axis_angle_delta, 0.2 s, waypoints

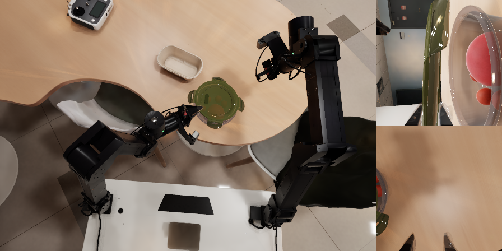R 458 -241 215, 28 16 -95, 51 -86 1, 24. L 344 -18 113, 56 -82 -13, -6 11 -99, 14. Camera 23 9 915, 30 1 -95, 7 -100 2

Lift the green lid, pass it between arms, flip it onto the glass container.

right rotation: -0.60 0.70 -0.39 0.1; gripper: 2.1
left position: 0.0 0.0 0.0; rotation: 0.41 -0.37 0.83 0.2; gripper: 0.0
